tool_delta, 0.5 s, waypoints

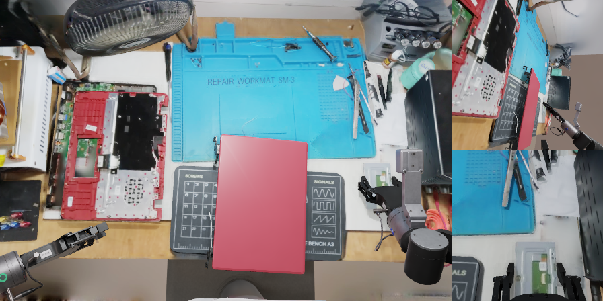R 340 972 137, 1 81 59, 100 0 -1, 59. L -237 837 25, 80 43 41, 38 -90 19, 33. Camera 987, 0 98 21, 100 0 0

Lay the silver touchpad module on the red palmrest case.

R514495488500500501459 L501502501499499500501
